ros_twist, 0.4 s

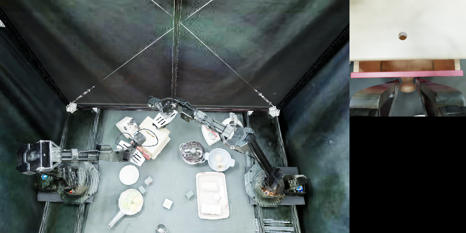R 259 73 124, -14 39 -91, -71 60 37, 0. L 144 176 61, 36 -27 -89, -60 -80 0, 22. Camera -212 14 1232, 44 -2 -90, 1 -100 2

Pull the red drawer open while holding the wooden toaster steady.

right_twist: {linear: {x: 0.000, y: 0.000, z: -0.002}, angular: {x: 0.00, y: 0.01, z: 0.01}}
right_gripper: {position: 0.000}
left_twist: {linear: {x: -0.106, y: 0.085, z: -0.002}, angular: {x: -0.01, y: 0.00, z: 0.01}}
left_gripper: {position: 0.000}
